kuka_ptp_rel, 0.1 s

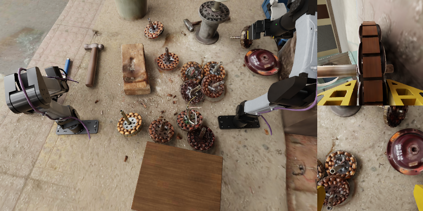R joints -12 76 97 -83 -6 -11, 273 -442 304, 48 0 -88, 1 -100 0, 93. L joints 21 79 15 5 -61 37, 147 611 50, -7 91 -41, -1 -41 -91, 26. Camera -283 12 844, 42 -2 -91, -4 -100 0

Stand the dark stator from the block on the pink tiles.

L: PTP_REL {A1 -0.13, A2 0.21, A3 0.19, A4 -0.39, A5 -0.27, A6 -0.29}
L: GRIP(50.8)
